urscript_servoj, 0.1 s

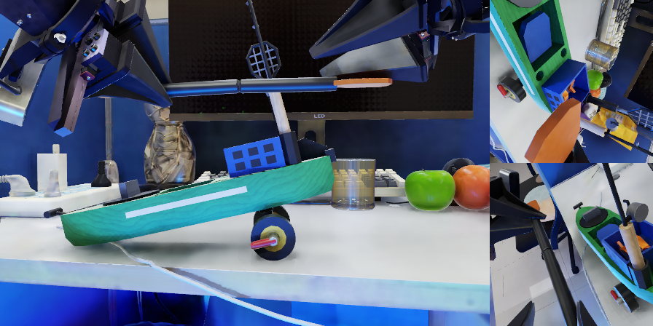R joints 17 69 43 -12 -49 -9, 270 -86 181, 26 87 -41, 83 -42 -37, 28. L joints -47 68 37 5 -11 -111, 289 57 159, 72 -50 -48, 55 1 83, 11. Camera -33 -16 111, 100 0 -4, 0 -100 0
servoj([0.2913, 1.2061, 0.7545, -0.2058, -0.8632, -0.1617]) # right
rq_move(173) # right
servoj([-0.8196, 1.1906, 0.6404, 0.0841, -0.1929, -1.9446]) # left
rq_move(224) # left

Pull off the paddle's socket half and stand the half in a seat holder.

servoj([0.3344, 1.1084, 0.6183, 0.0248, -0.7499, 0.2718]) # right
rq_move(172) # right
servoj([-0.8160, 1.1938, 0.6341, 0.0741, -0.2078, -1.9482]) # left
rq_move(255) # left
